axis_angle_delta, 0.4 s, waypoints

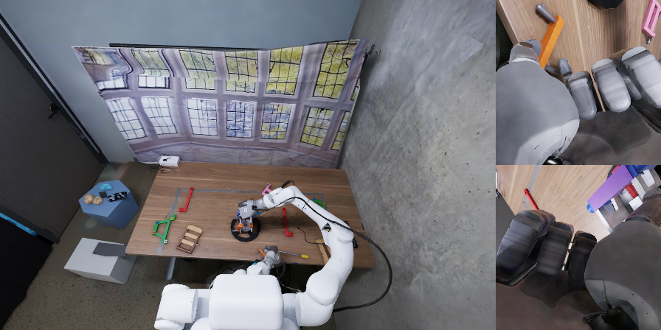R 503 14 162, 50 6 -86, 9 -100 -2, 92, tips -67 -118 232, -64 -226 231, -23 -147 130, -4 -151 127, 16 -156 123. L 309 -105 33, 54 45 -71, 64 -77 0, 31, tips -69 146 223, -68 185 223, -30 149 127, -9 149 125, 11 154 120. Camera -87 5 1293, 65 0 -76, 2 -100 1

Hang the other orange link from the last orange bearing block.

right position: -0.1 0.0 -1.5; rotation: -0.86 -0.20 0.48 1.5; gripper: 9.5; thumb: 0.0 0.0 0.0; index: 0.0 0.0 0.0; ring: 0.0 0.0 0.0
left position: 0.0 0.0 0.0; gripper: 3.4; thumb: 0.0 0.0 0.0; index: 0.0 0.0 0.0
